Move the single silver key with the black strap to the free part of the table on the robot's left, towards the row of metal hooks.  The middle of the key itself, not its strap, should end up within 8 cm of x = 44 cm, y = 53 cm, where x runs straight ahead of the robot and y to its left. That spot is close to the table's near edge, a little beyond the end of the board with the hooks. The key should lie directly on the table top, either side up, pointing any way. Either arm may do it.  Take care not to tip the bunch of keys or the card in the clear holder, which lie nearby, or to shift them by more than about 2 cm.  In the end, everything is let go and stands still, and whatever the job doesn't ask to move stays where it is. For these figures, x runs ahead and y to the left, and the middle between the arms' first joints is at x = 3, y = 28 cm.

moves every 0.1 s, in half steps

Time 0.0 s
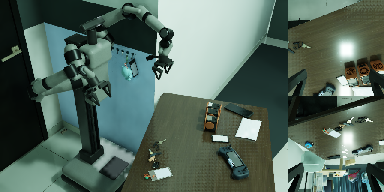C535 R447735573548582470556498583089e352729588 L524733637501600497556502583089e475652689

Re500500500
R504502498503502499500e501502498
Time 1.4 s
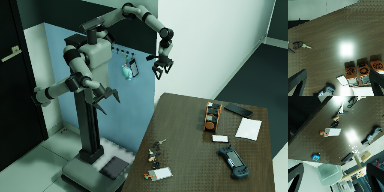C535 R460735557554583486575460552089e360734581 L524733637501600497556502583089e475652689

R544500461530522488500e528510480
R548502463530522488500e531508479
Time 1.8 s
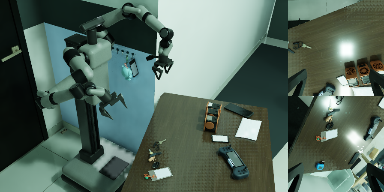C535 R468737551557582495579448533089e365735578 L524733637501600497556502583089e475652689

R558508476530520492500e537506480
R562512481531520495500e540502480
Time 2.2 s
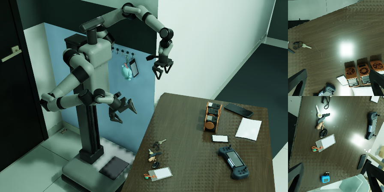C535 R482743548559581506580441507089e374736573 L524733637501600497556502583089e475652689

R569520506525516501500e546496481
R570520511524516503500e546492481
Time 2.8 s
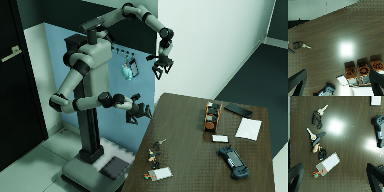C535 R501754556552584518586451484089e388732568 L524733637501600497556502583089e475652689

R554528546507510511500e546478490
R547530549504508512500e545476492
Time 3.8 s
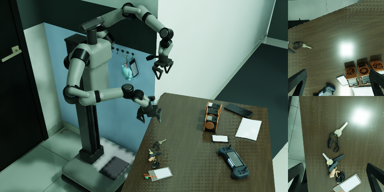C535 R509775580525597506595477478089e407718567 L524733637501600497556502583089e475652689

R488526512479504511500e526468504
R488522509479502508500e523470504
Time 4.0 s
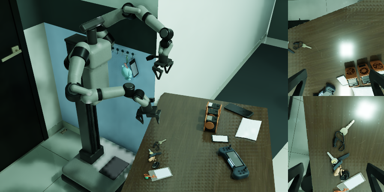C535 R508778581521598501596480478089e409715567 L524733637501600497556502583089e475652689

R485520502479502508500e520472505
R483518497480504507500e518474506
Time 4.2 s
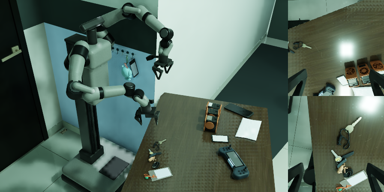C535 R505781581516598492596482479089e411712568 L524733637501600497556502583089e475652689

R485514494481502505500e516476505
R486510492484502504500e513478505
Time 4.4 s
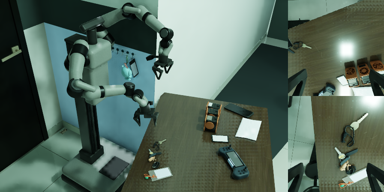C535 R503783581514598486597484480089e413709568 L524733637501600497556502583089e475652689

R487508490484502504500e511482504
R489506491485502502500e510484503
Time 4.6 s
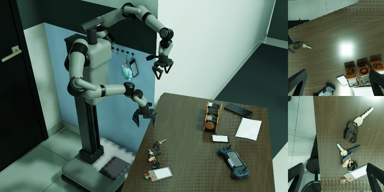C535 R501784580512597481597484480089e414708569 L524733637501600497556502583089e475652689

R490504494489500503500e507488504
R494502494491500499500e505490503
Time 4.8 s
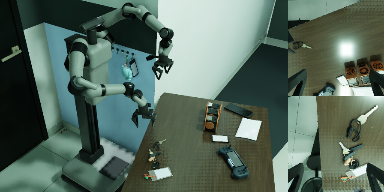C535 R500785579511597478597485481089e414707569 L524733637501600497556502583089e475652689

R500500493494502499500e503494502
Re502500501
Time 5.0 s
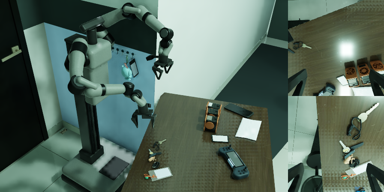C535 R500785579511597476597484481089e415706569 L524733637501600497556502583089e475652689

hold
hold
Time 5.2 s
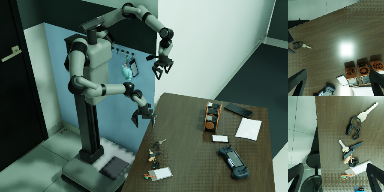C535 R500785579511596476597484481089e415706569 L524733637501600497556502583089e475652689

hold
hold
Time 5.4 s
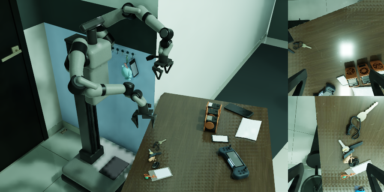C535 R500784579511596476597484481089e415706569 L524733637501600497556502583089e475652689

hold
hold
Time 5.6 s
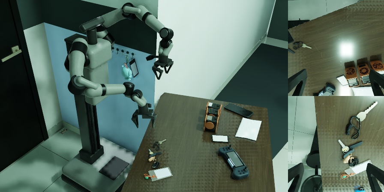C535 R500784579511596476597484481089e415706569 L524733637501600497556502583089e475652689

R504506500504508500460
R508512502507518500460
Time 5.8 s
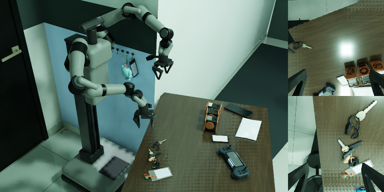C535 R501785578511596476596483477064e416707569 L524733637501600497556502583089e475652689

R516522505512528500475
R520526510515532502495
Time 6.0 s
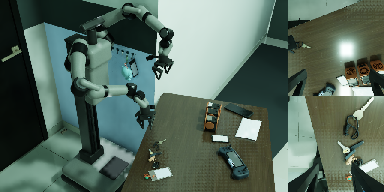C535 R503787578509597478593484466047e418710570 L524733637501600497556502583089e475652689

R524526510517534503500
R525526513517534503500
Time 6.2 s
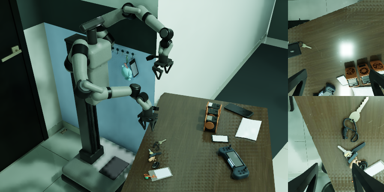C535 R506789578506598482588486454048e422714572 L524733637501600497556502583089e475652689

R530528513515534502500
R531530514518534501500
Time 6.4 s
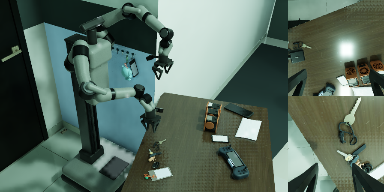C535 R509791578504599486581489443048e427718574 L524733637501600497556502583089e475652689

R536534514518534501500
R537536513517534503500
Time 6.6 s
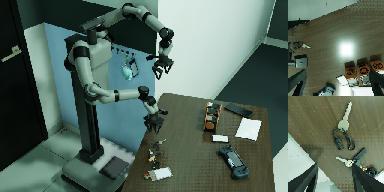C535 R513795578502599490573492432048e431722577 L524733637501600497556502583089e475652689

R538546518517532503500
R540548519516528500500
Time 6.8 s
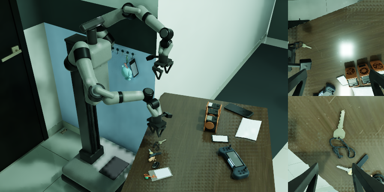C535 R517799579501600496565496424048e436726581 L524733637501600497556502583089e475652689

R529540517512520500500
R519534511504512500500
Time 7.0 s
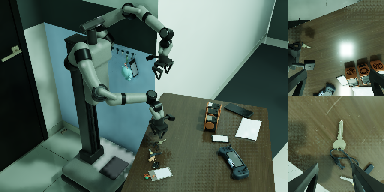C535 R519803580500600499560499420048e439729584 L524733637501600497556502583089e475652689

R516530505
R512528503503502499500
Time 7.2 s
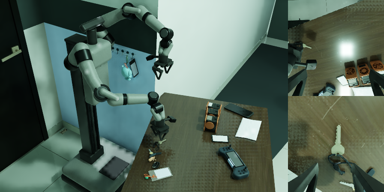C535 R520806580500600499558500418048e441730586 L524733637501600497556502583089e475652689

R510524503
R511518502501500498500
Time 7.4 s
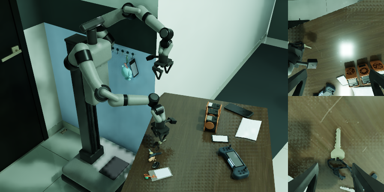C535 R521808580500600500557500418048e442731587 L524733637501600497556502583089e475652689

R508514502
R505514503
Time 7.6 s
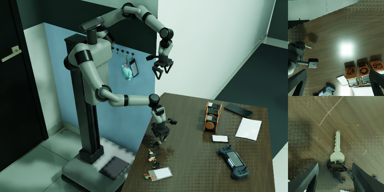C535 R521809581500600500557500418048e443732588 L524733637501600497556502583089e475652689

R504512500
R505512499
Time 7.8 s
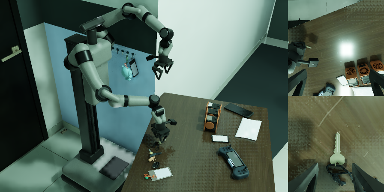C535 R521810580500600500557500418048e443732589 L524733637501600497556502583089e475652689

R504512500
R503510502
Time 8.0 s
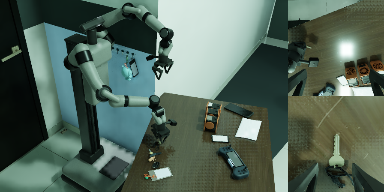C535 R522811581500600500557500418048e443733589 L524733637501600497556502583089e475652689

R503506502
R504502498
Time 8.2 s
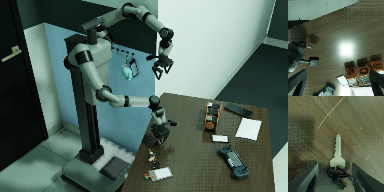C535 R521812581500600500557500418048e443733589 L524733637501600497556502583089e475652689

R505500499
R504500498
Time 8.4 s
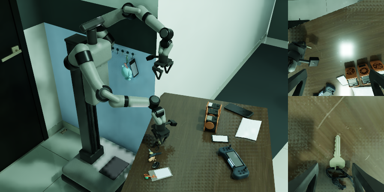C535 R522812581500600500557500418048e443733589 L524733637501600497556502583089e475652689

R503500499
hold
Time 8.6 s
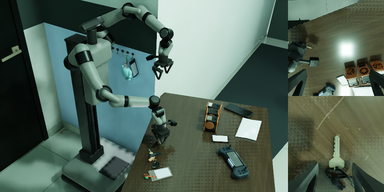C535 R522812581500600500557500418048e443733589 L524733637501600497556502583089e475652689

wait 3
R503504499
R504508498
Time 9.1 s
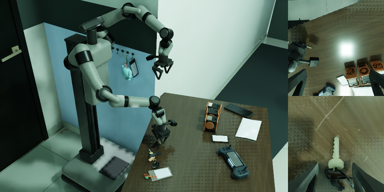C535 R522812580500600500558500418048e443733589 L524733637501600497556502583089e475652689

R504512498
R502508501
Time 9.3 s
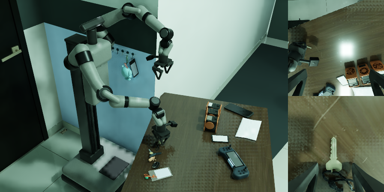C535 R522814580500600500557500418048e444734590 L524733637501600497556502583089e475652689

R502504504
R501504503
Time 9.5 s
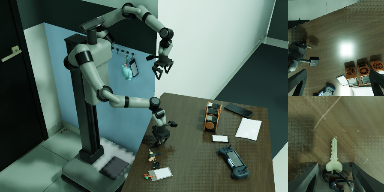C535 R522814580500600500557500418048e444734590 L524733637501600497556502583089e475652689

R502504501
R501506503
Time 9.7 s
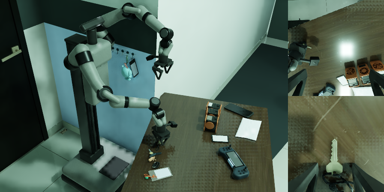C535 R522814580500600500557500418048e444734590 L524733637501600497556502583089e475652689

R502506501
R501506503
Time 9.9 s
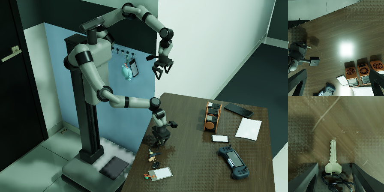C535 R523814580501600500557500418048e444734591 L524733637501600497556502583089e475652689

R500500500
hold
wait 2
